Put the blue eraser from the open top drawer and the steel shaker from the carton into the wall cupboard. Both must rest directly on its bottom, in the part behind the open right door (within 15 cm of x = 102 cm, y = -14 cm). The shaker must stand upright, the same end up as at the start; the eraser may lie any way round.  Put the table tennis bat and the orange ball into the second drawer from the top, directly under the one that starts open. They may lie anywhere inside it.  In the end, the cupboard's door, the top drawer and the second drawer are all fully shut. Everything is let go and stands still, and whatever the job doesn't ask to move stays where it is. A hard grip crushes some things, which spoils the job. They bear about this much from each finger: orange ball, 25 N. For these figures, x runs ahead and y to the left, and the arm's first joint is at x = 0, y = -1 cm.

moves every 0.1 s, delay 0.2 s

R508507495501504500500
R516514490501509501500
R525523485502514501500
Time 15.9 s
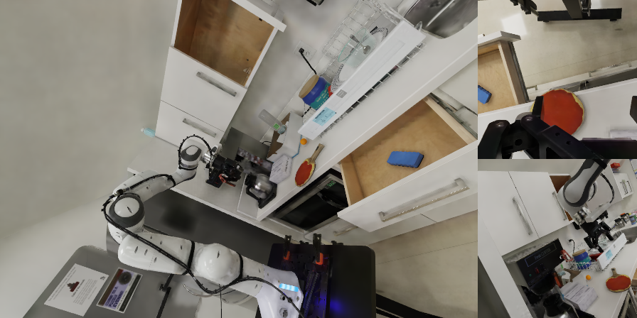C509 R413556478502596472430521568088e362464391

R530529483503517502500
R532532482504519502500
R531533483504520502500
R530533483504520502500
R529532484504520502500
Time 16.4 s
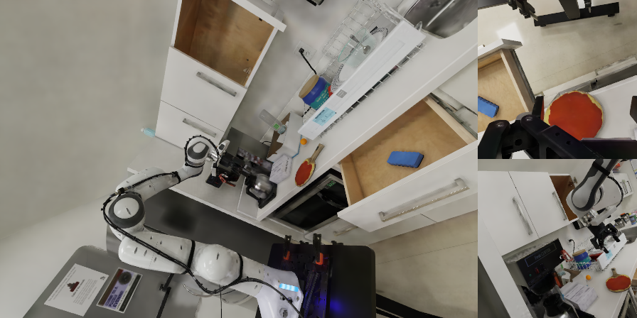C509 R424565471496597474443519580088e365464391

R529532484504520502500
R530532484504520502500
R530532484504521502500
R530532485504521502500
R530532485504521502500
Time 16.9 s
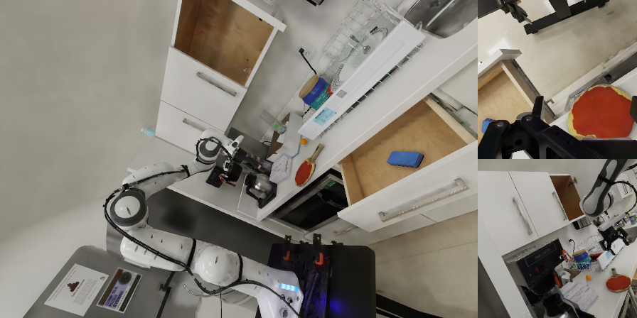C509 R436576463489597479462515591088e370465393

R531532485504520502500
R531532485504520502500
R532532485504520502500
R532532485504520502495
R532532485504521502495
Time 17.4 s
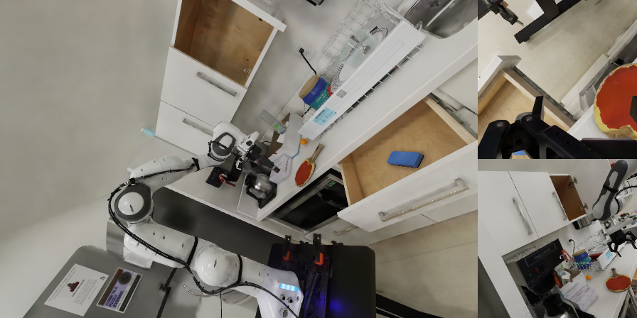C509 R447587456483598487484511598088e378466395

R532532485504521502500
R533532485503521502500
R534531486503520502500
R536531487503520502500
R538531488503520502500
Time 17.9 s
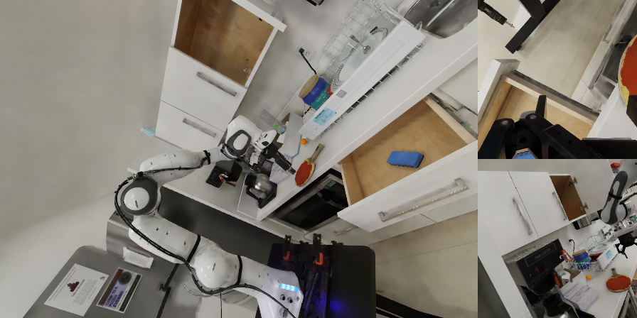C509 R458599448478597495507507600083e387469398

R539531487503520502500
R539531487503520502500
R539532487503521502500
R539532487503521502500
R539532487503520502500
